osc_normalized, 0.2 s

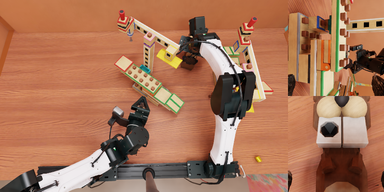R 572 -227 79, 49 -16 -85, -36 -93 -3, 95. L 253 42 151, 92 -22 -31, 27 -20 94, 90. Camera 60 34 796, 34 -1 -94, -3 -100 0

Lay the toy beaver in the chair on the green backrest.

[0.036, -0.010, -0.064, 0.000, -0.003, -0.005, -0.99, 0.000, 0.000, 0.000, 0.000, 0.000, 0.000, -0.88]
